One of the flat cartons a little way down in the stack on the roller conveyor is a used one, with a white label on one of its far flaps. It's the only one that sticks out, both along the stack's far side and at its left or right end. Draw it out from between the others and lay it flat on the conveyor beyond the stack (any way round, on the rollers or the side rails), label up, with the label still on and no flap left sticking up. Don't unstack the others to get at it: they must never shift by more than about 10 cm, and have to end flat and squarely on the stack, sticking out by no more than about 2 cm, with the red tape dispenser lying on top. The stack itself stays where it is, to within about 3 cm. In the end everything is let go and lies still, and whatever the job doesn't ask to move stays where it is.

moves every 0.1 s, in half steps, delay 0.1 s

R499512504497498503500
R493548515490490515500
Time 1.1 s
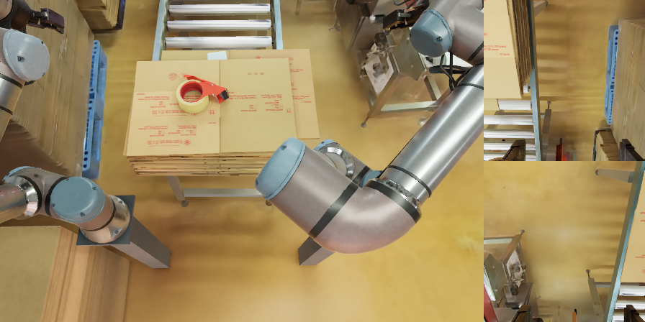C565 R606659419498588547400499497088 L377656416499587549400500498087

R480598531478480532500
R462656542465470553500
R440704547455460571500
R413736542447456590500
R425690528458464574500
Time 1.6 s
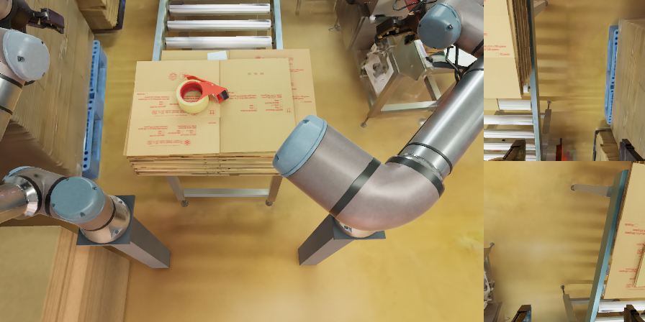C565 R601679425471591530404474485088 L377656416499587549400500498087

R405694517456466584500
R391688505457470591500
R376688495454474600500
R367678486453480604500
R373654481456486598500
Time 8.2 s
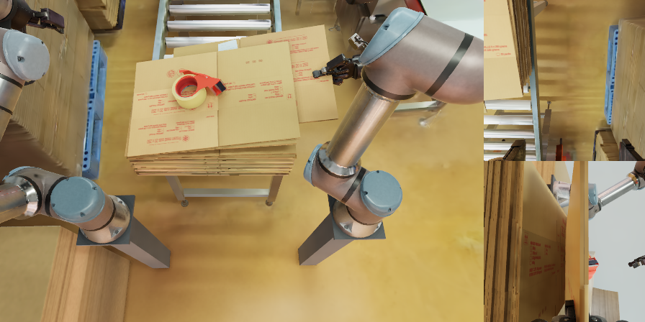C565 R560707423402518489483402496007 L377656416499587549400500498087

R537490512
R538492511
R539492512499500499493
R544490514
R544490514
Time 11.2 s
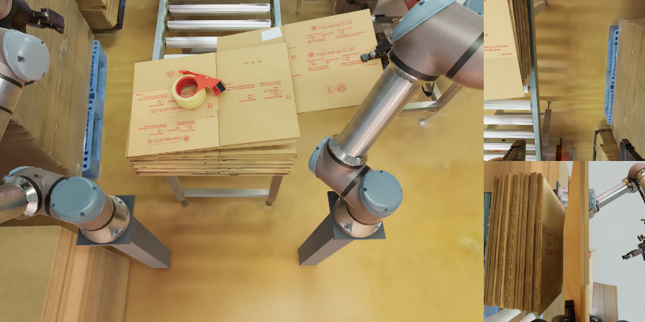C565 R597701435402519489481402495008 L377656416499587549400500498087

R548498515499500499492
R538498511
R538498511
R539498512
R541500513
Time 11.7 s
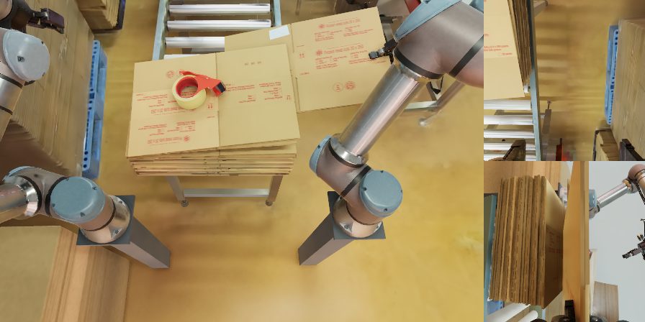C565 R604700436403520489480402496008 L377656416499587549400500498087

R544500514
R546500514
R546500514
R545500512
R538500511
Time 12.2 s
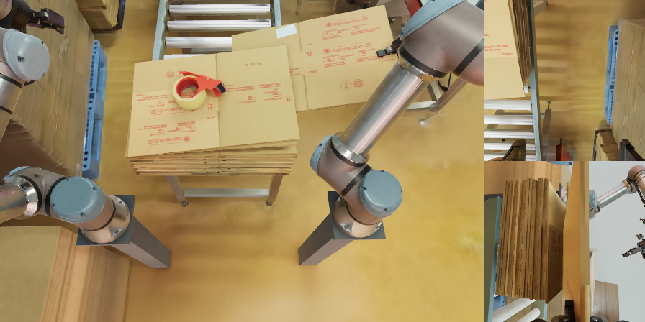C565 R611700438403520489480402496008 L377656416499587549400500498087

R532490510501500499492
R530482510500500497492
R530474510500500494492
R530468510499500493492
R531466512499500493492
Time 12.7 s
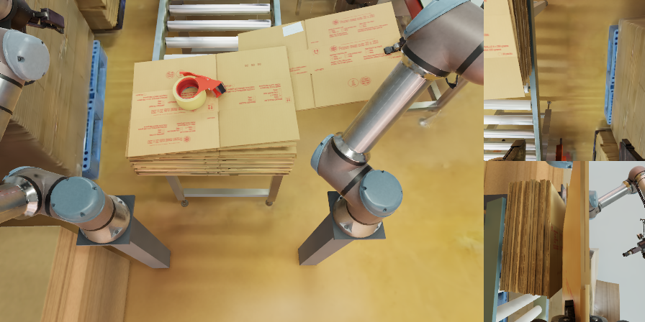C565 R615698440403522489478403495008 L377656416499587549400500498087

R529464513500500492492
R528464512500500492492
R524468510500500494492
R517476506
R510484504
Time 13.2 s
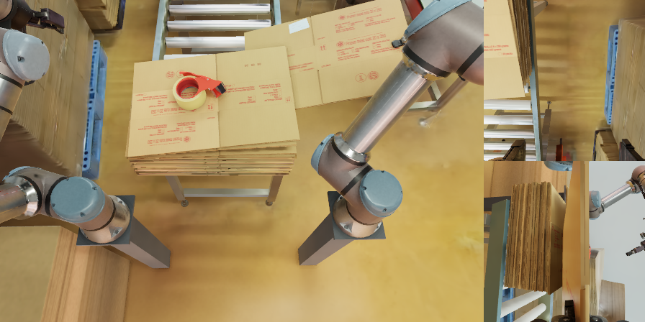C565 R620693442404526489474404495008 L377656416499587549400500498087

R506492503
R501496501
hold
hold
hold
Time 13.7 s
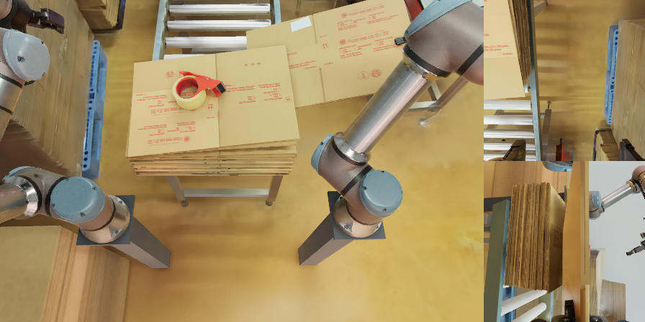C565 R620692442404526489474404496008 L377656416499587549400500498087

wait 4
R511498497500502497492
R523492498
R534488498
R541484497500502494492
R547482497
R547480497
R547482497500502494492
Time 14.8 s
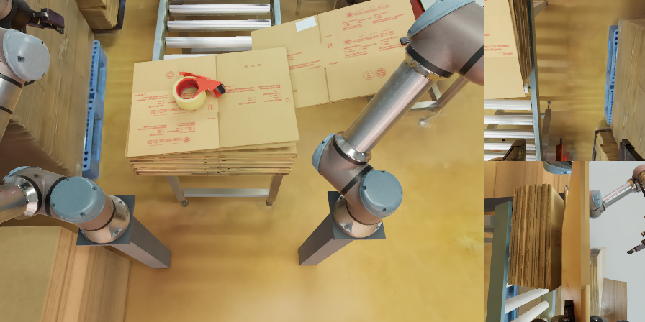C565 R626690441405528490472404496009 L377656416499587549400500498087

R547482497
R547482497500502494492
R547482497
R547480497500502494492
R548480495
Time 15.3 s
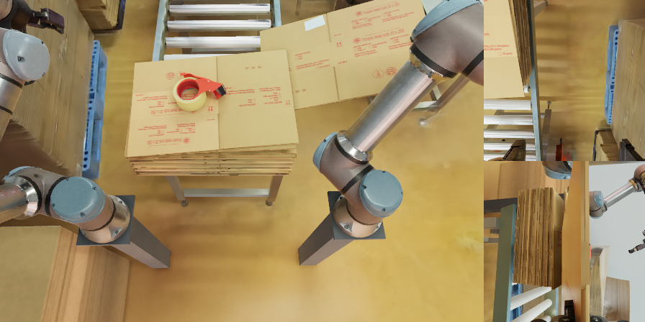C565 R632687441405530491470405496009 L377656416499587549400500498087

R548480495500502494492
R545482495
R545482495500502494492
R545482495
R547480494500502494492
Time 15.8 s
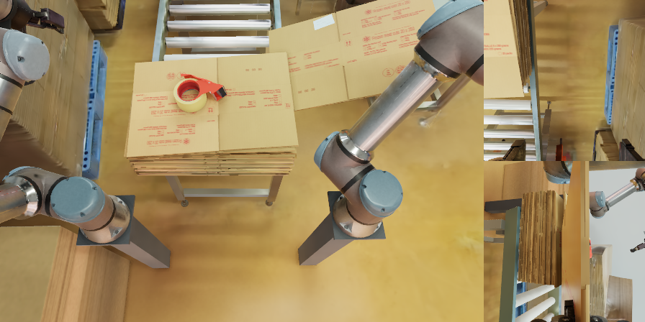C565 R639685440406532492468405497009 L377656416499587549400500498087

R548480495
R548480495500502494492
R548480495500502494492
R545482495
R545482498500502494492
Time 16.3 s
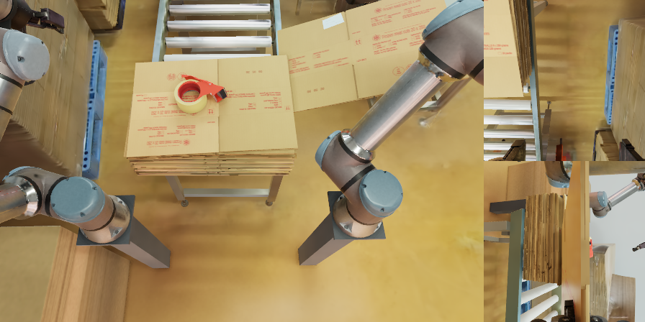C565 R646682440406534493466406497009 L377656416499587549400500498087

R547482499
R547482502500502494492
R545482504
R542482504
R540484504500500494492
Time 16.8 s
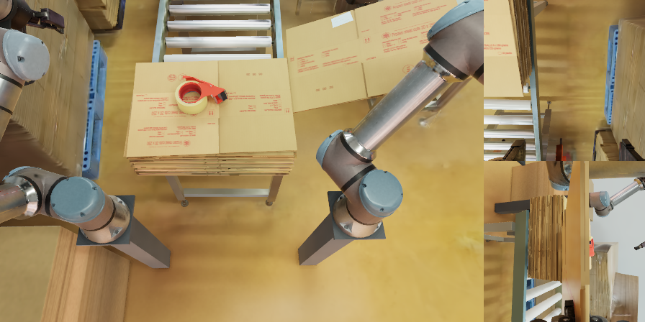C565 R652680440407536494464407498008 L377656416499587549400500498087

R537484504
R535486502
R530488502501502496493
R518480502501502501493
R507470502501502507493
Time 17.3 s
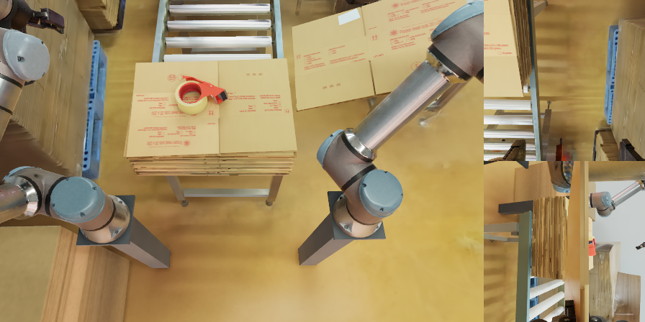C565 R657678440408538494462407498008 L377656416499587549400500498087

R500462503501500513493
R496454501501500516493
R494454503503500517493
R496464501501500513493
R497476500500500508493
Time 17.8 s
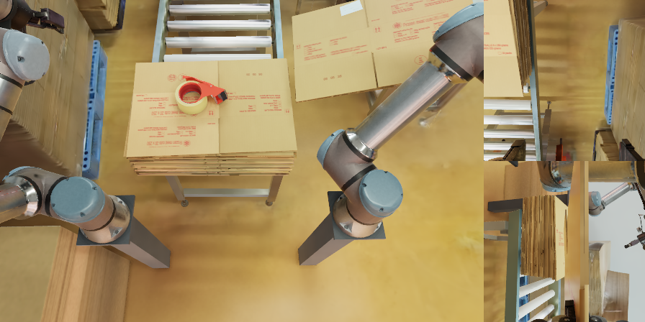C565 R657672440405531495469405497008 L377656416499587549400500498087

R500486500
R500492500
R501496501
hold
hold
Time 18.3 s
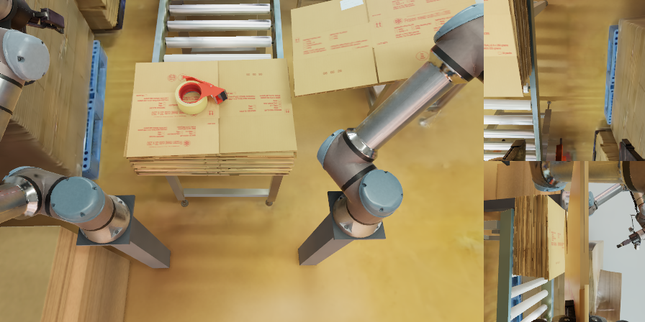C565 R656670441404529494471404498008 L377656416499587549400500498087

hold
hold
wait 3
R490506515501500501493
R456520559503498506493
R404542623505496511493
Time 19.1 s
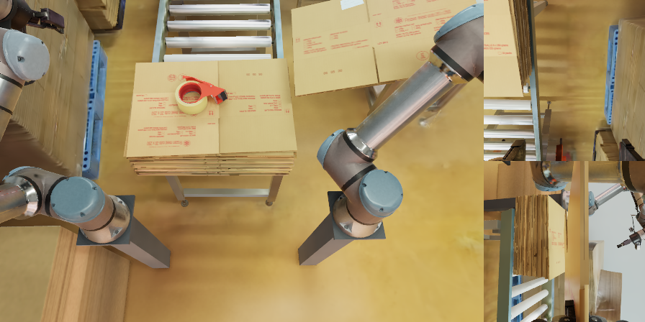C565 R656670442404529495471404497008 L377656416499587549400500498087

R338568692505494517493
R354560668504496516493
R295580708504494518493
R339562655503496514493
R273584688501496518493
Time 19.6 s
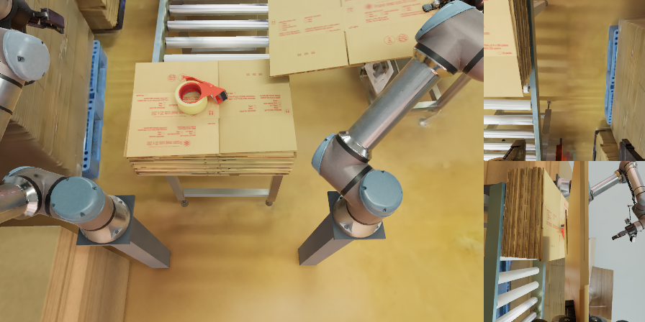C565 R634680468403521493479402494008 L377656416499587549400500498087

R319566641500496514493
R248590668498496518493
R300572626498496513493
R233594641495496515493
R292574604497496511493
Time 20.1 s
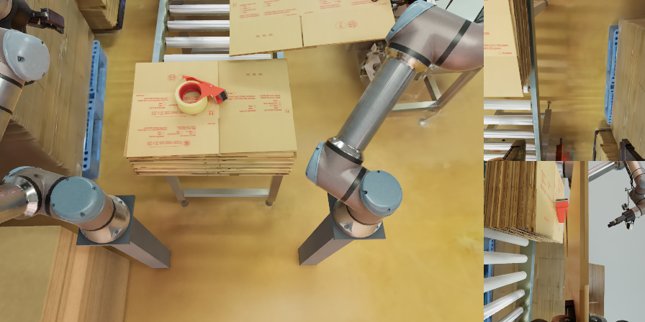C565 R602691491401513491487401494008 L377656416499587549400500498087

R238592608496496513493
R299570577496498510493
R265584576496498510493
R264584564494498508493
R312568547496498507493
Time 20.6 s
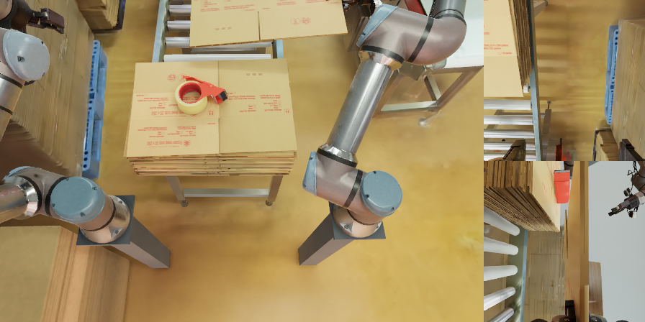C565 R567703505401507489493400496008 L377656416499587549400500498087

R347554534496498504493
R403534521
R443520510
R469512505
R486506503
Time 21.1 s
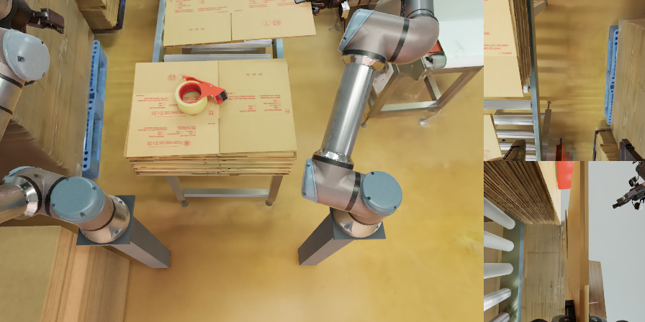C565 R549710509401505488495400498008 L377656416499587549400500498087

R493504501
R497502500
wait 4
R501526504
R504590510
R505678514
